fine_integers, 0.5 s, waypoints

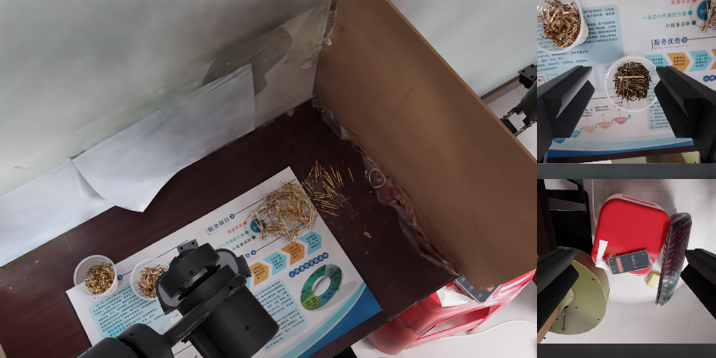R 398 -419 129, 0 1 -100, 0 -100 -1, 78. L 440 118 111, 14 -2 -99, -12 -99 0, 51. Camera 266 117 972, 29 -18 -94, -51 -86 0
39809,-41909,12925,-31297,76,-1,7760,43958,11841,11056,31212,-1812,2217,5090

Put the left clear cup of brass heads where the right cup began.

39801,-41903,12920,-31294,94,-12,7760,44707,12493,12606,31219,-1821,2221,7760
